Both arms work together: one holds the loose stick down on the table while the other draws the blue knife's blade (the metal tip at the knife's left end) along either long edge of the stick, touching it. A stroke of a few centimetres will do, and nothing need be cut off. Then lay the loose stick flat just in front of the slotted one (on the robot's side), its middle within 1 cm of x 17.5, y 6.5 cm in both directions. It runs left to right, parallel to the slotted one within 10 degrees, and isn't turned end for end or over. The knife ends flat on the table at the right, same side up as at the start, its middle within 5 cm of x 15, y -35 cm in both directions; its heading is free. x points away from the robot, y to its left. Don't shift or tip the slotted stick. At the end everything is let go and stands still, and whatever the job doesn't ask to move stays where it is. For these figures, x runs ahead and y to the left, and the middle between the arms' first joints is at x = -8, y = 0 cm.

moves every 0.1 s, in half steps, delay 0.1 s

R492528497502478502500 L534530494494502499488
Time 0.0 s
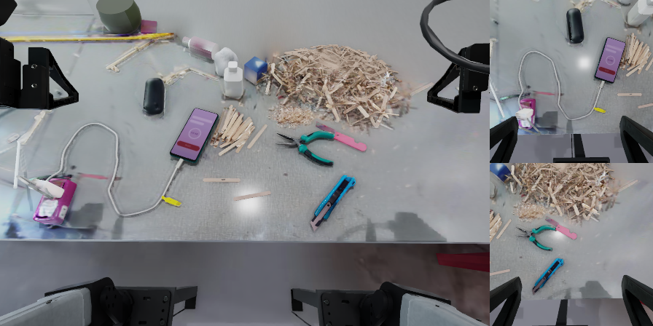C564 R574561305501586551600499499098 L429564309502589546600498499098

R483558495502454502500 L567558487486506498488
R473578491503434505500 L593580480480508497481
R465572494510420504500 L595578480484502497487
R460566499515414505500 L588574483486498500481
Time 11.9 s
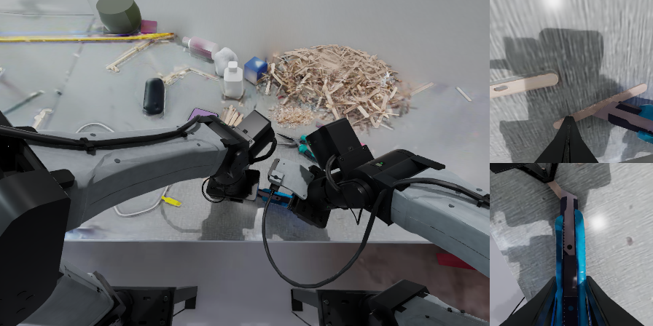C564 R526628288467593514541500591028 L498637295512599499598488482000

R507532497496492499490
R505526493496494501490
R506520489
R506520487494498501490
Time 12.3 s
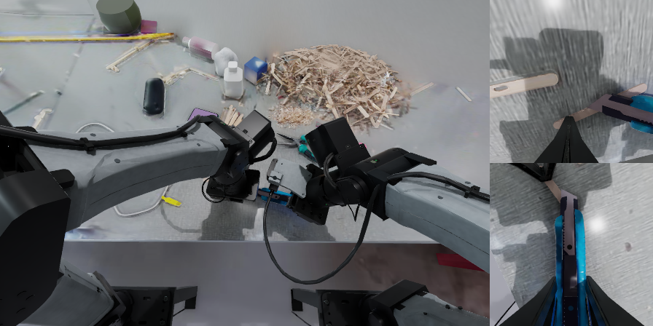C564 R526629290467593514537499593028 L498637295512599499598488482000

R507522485492500501490
R507522485492500501490
R506518487494500501490
R506516487494500497490
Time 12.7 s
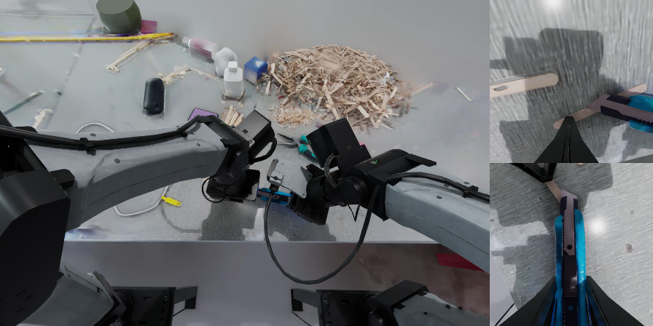C564 R526630290464592514537500593028 L498637295512599499598488482000

R506514487494500497490
R508510489495500495490
R508510489495502495490
R508510489495500495490
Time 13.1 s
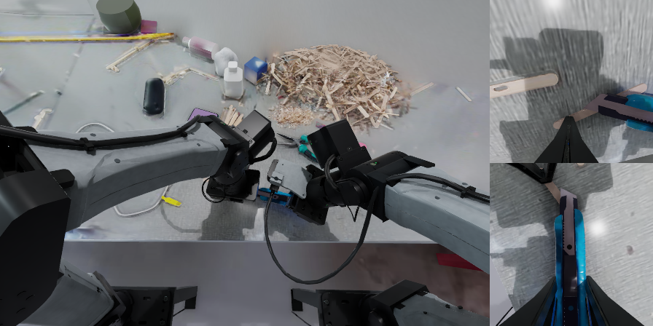C564 R526630290464592514537500593028 L498637295512599499598488482000

R508508489495500495490
R510508490495502495490
R508508489495500495490
R508508489495500495490
R508506489495500495490
R508506491494502497490
R506504491
R506504491
R504504489
R506504491
R504504490
R503502492
R503502492
R503502496
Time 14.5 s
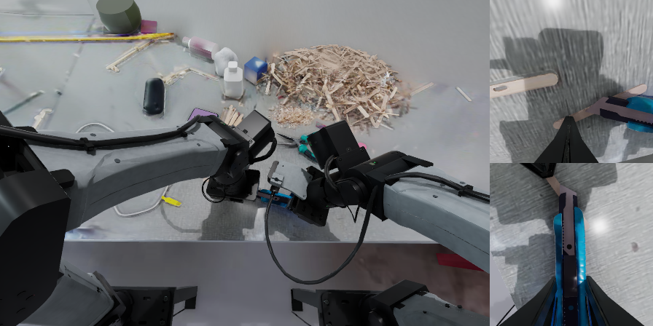C564 R527632288466593510537503593028 L498637296512599499598488482000

R496496510
R493492515508500503490
R493492515508500503490
R493492517508500503490
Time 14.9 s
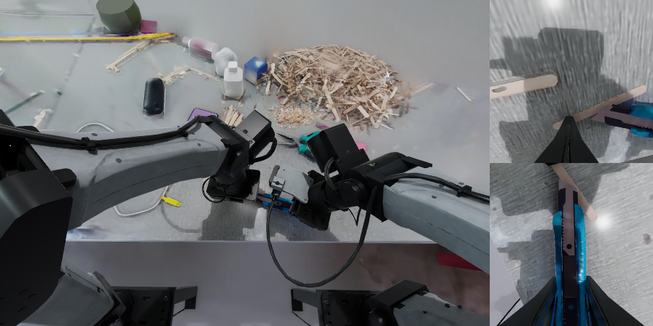C564 R528632287467594509538504593028 L498637296512599499598488482000

R493492517508500503490
R491492517508500503490
R491492517508500503490
R493480515508500501490
R496468513506500501490
R493462517500500486490
R492458521493500470490
R488464522496500477490
R491476519500502488490
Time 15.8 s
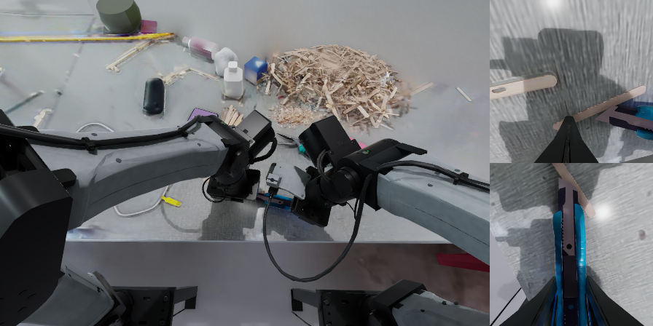C564 R527629289478598505536503593028 L498637296512599499598488482000

R499484506
R495484507
R491484507
R490484508 L496502499
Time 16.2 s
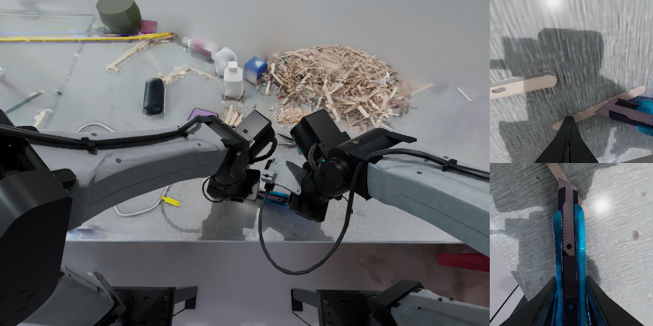C564 R528629288481598505538503593028 L498637296512599499598488482000

R490484508 L496502499
R490484508 L496502497
R490486510505500505490 L496502497
R490488510505500505490 L496502497
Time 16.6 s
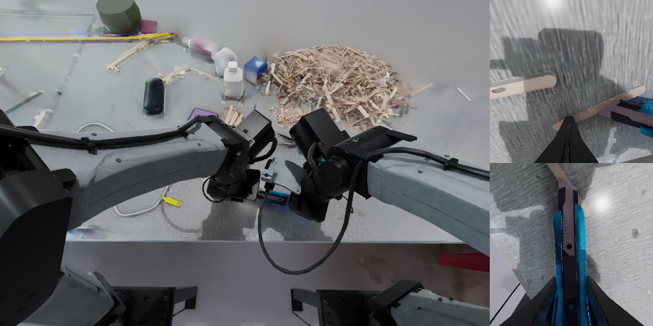C564 R528628289482598505538503592028 L498637296512599499598488482000

R492492509 L496502497
R493494505 L496502497
R495496503 L496502499
R495498503 L496502497
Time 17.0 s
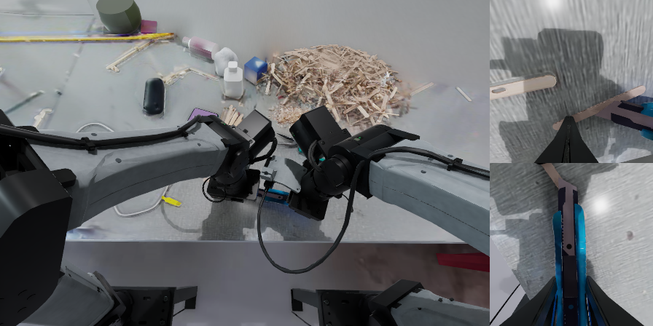C564 R528627289481598506538502592028 L498637296512599499598488482000

R495500503 L496502497
L496502497
L496502497
L496502497
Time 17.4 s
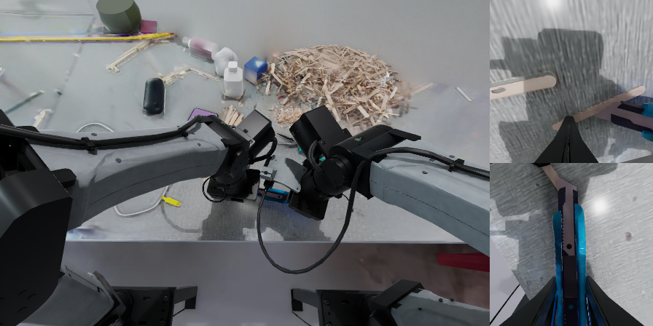C564 R528627289481598506538501592028 L498637296513599499598488482000

L496502497
L496502497
L496502497
L496502497
R500508498 L496502497
R498516500 L496502497
R496522499 L496502497
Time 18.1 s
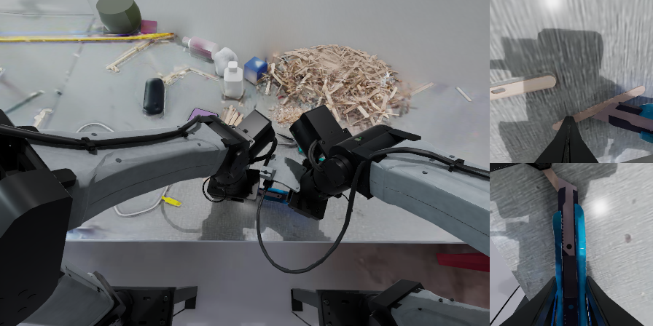C564 R527627290480598507538501592028 L498637296513599499598487482000

R497530495 L496502497
R502530490494500497490 L496502497
R506528487493502495490 L496502497
R508522487495502495490 L496502497
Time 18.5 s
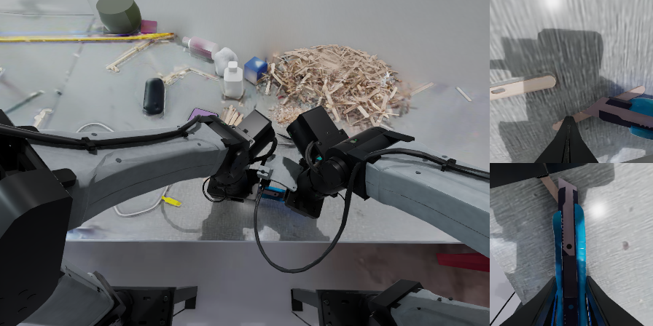C564 R526628291479597508538500593028 L498637296513599499598487482000

R508520489495502495490 L494502497
R510520488495500495490 L494502497
R510520488493500495490 L494502497
R510518490495500495490 L494502497
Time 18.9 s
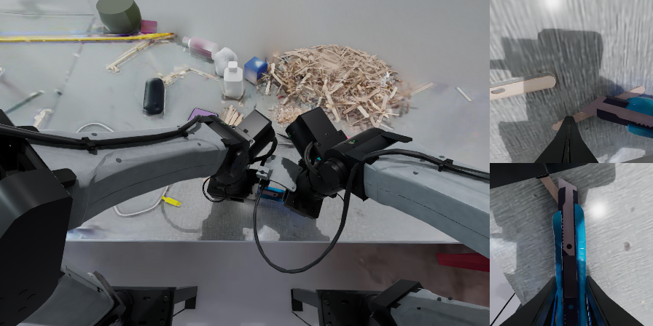C564 R526629290479598508538501592028 L498637296513599499598487482000

R507512493 L494502497
R507506495 L494502497
R507506495 L494502497
R507504495 L494502497
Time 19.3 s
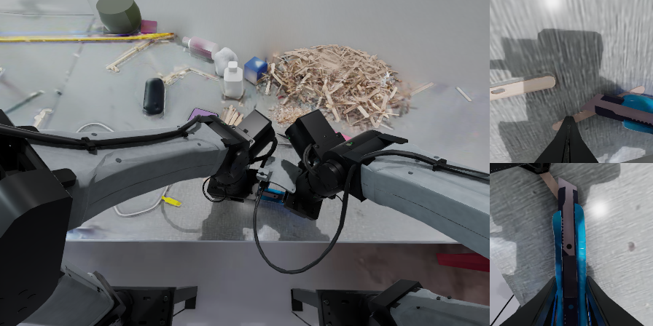C564 R525630290479597508538501592028 L498637296513599499598487482000

R507504493 L494502497
R507504493 L494502497
R507504493 L494502497
R507504495 L494502497
R505504493 L494502497
R505504493 L494502497
R505504493 L494502497
R505502495 L494502497
R503502494 L494502497
R503502494 L494502497
R513502498 L494502497
R520502499 L494502497
R526502502 L494502497
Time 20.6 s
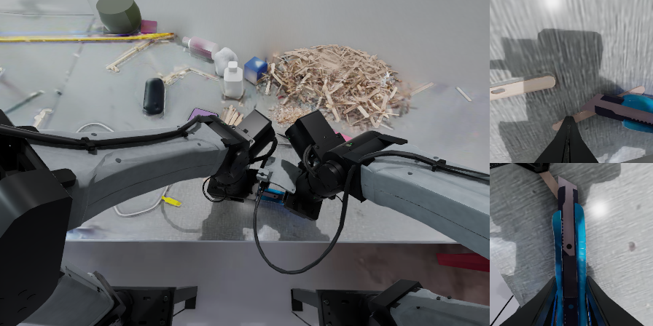C564 R526630290479597508538501592028 L498637296513599499598487482000

R532502504 L494502497
R533500506497498495490 L494502497
R533498508 L494502497
R531498509 L494502497
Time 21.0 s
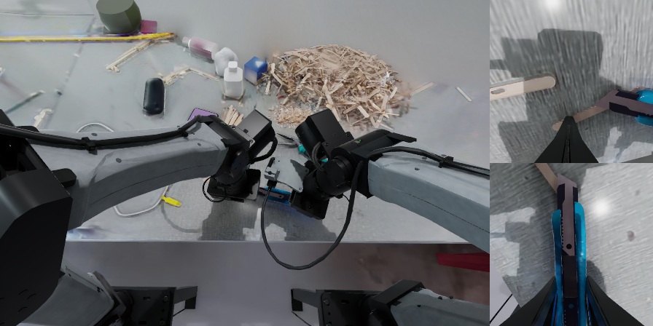C564 R530631290479598505539504592028 L498637296513599499598487482000

R530496515 L494502497
R527496519503498496490 L494502497
R527496521505498497490 L494502497
R517494519507498497490 L494502497
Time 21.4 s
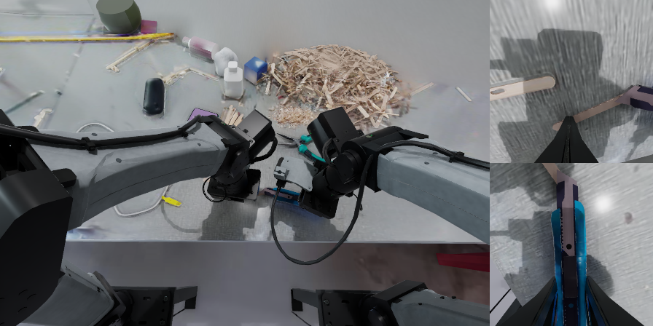C564 R534631290480598503539505592028 L498637296513599499598487482000

R511494520506498499490 L494502497
R505494517506498499490 L494502497
R503494517506498499490 L494502497
R503494517 L494502497
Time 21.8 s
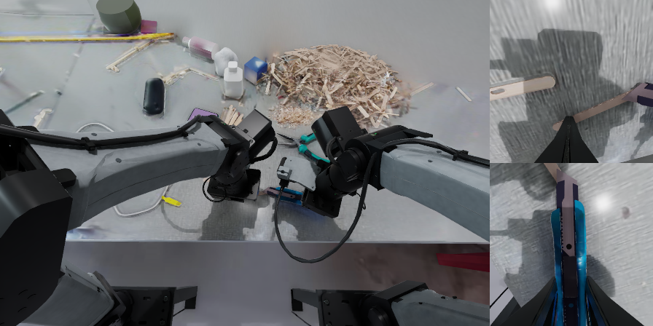C564 R536631291481598503538505592028 L498637296513599499598487482000

R503494517 L494502497
R501494516 L494502497
R501494516 L494502497
R499494516 L494502497
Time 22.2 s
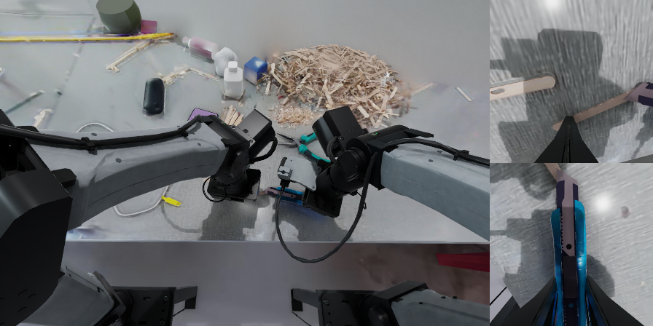C564 R536631291481598503537504593028 L498637296513599499598487482000

R500494514 L494502497
R498494514 L494502497
R496494511 L494502497
R496494510 L494502497
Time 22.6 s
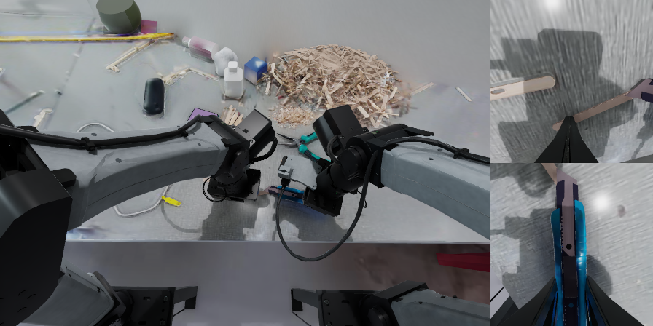C564 R537631292482598504537503593028 L498637296513599499598487482000

R495496507 L494502497
R493496505 L494502497
R491496503 L494502497
R491496503 L494502497
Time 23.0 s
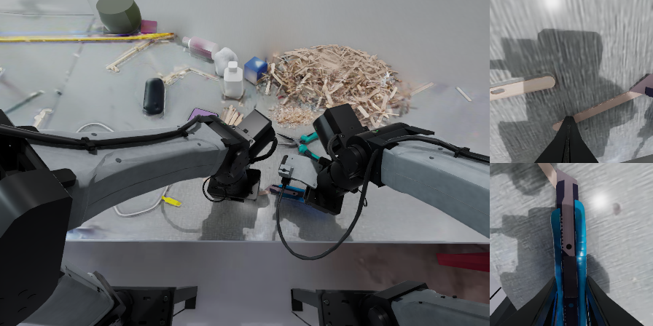C564 R537631292484599505538502593028 L498637296513599499598487482000

R491496503 L494502497
R493496503 L494502497
R493498503 L494502497
R494498501 L494502497
R494498501 L494502497
R496498499 L494502497
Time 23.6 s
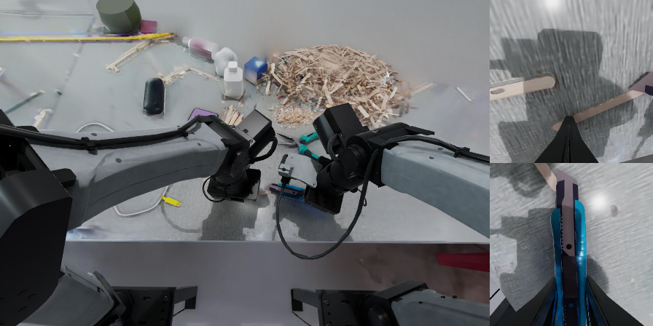C564 R537631293483598506538501593028 L498637296513599499598487482000

R496498499 L494502497
L494502497
L494502497
L494502497
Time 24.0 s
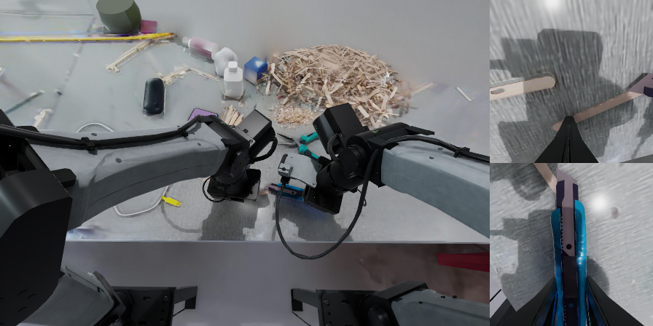C564 R536631293482598505538502593028 L498637296513599499598487482000

L494502497
R490488496498500498490 L494502497
R481478491 L494502497
R466480486497500493490 L494502497
R457488476497500493490 L494502497
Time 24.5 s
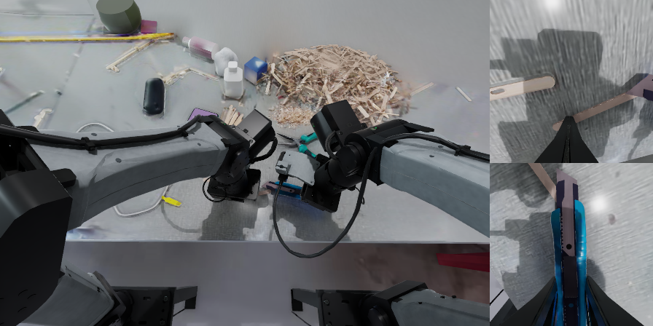C564 R533629293481598506537502593028 L498637296513599499598487482000

R467504478495502491490 L494502497
R483516483495504491490 L494502497
R499516492498506489490 L494502497
R505514497497504491490 L494502497
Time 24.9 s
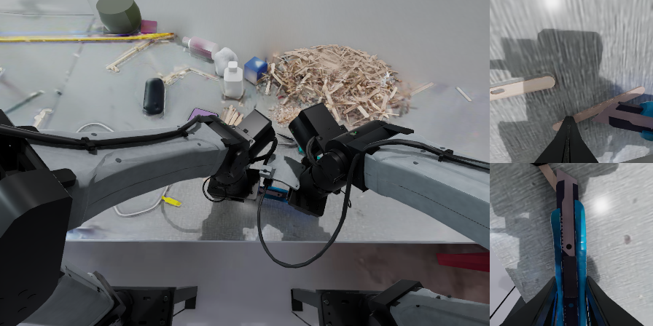C564 R527629290482598504537503593028 L498637296513599499598487482000

R506510499499502492490 L494502497
R506510499499500494490 L494502497
R506508499501500494490 L494502497
R506508499501500494490 L494502497
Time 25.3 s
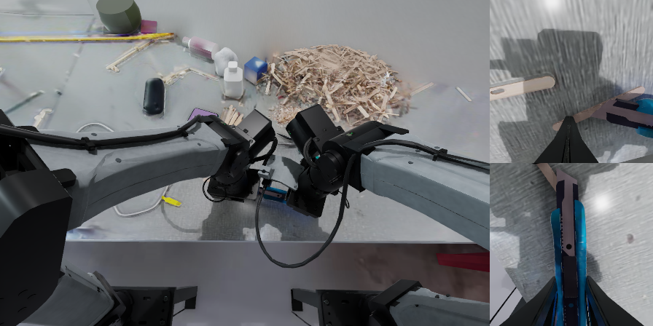C564 R528629290483599504538503592028 L498637296513599499598487482000

R506506499 L494502497
R504506499 L494502497
R505506497 L494502497
R503504496 L494502497
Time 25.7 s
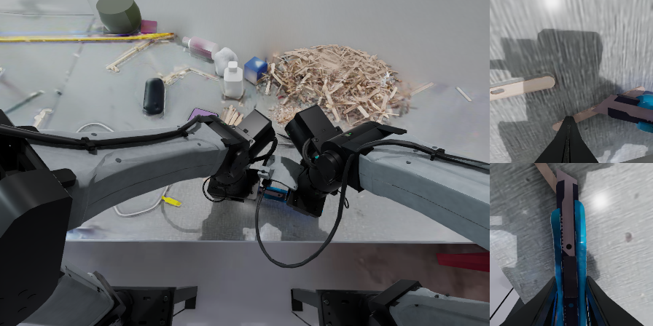C564 R528629291485599505538501592028 L498637296513599499598487482000

R501502496 L494502497
R501502496 L494502497
R501502496 L494502497
R503502496 L494502497
R503502496 L494502497
R503502496 L494502497
L494502497
L494502497
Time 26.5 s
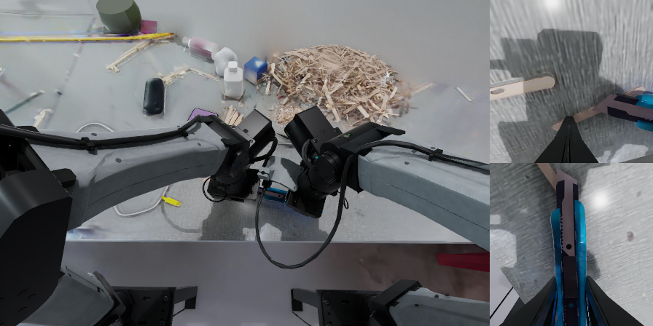C564 R528630290486599504538501592028 L498637296513599499598487482000

L494502497
L494502497
R500506500 L494502497
R502510500 L494502497
R502512500 L494502497
R504512503 L494502497
R510510504498500498490 L494502497
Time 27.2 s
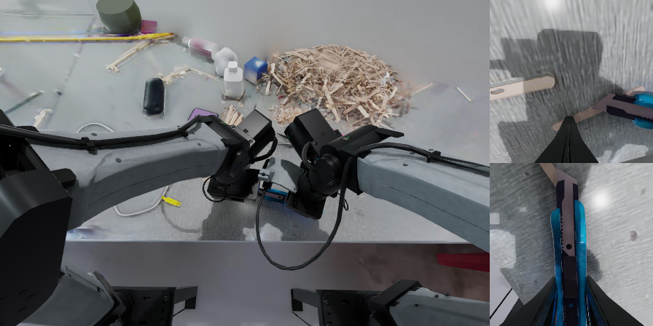C564 R528631290485599505538501592028 L498637296513599499598487482000

R517508505497500493490 L494502497
R524508504495498491490 L494502497
R529506507494498489490 L494502497
R533504508494498487490 L494502497
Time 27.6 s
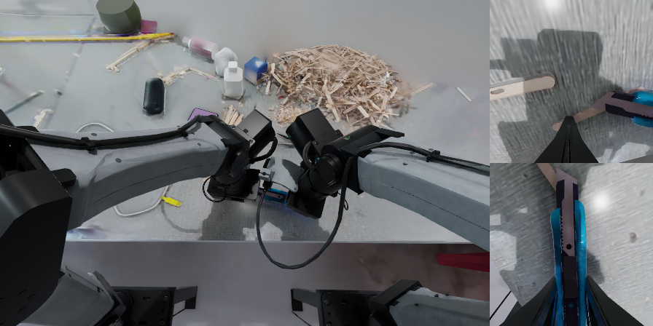C564 R529631291484599504538502593028 L498637296513599499597487482000

R535504506493500483490 L494502497
R538502503493498483490 L494502497
R540502503493498481490 L494502497
R544502504493500481490 L494502497
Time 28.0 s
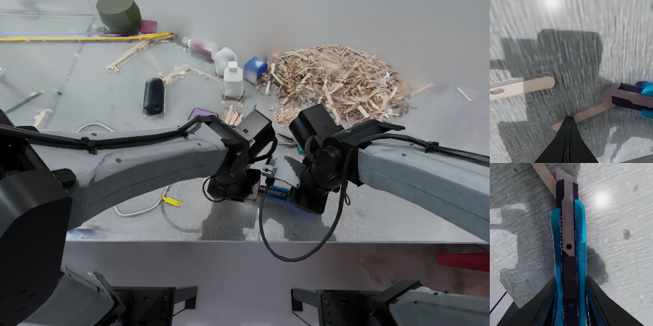C564 R530631292486599503538502592028 L498637296513599499597487482000

R544502502492498478490 L494502497
R539502499493498483490 L494502497
R531502495493498484490 L494502497
R526502492494498487490 L492502497
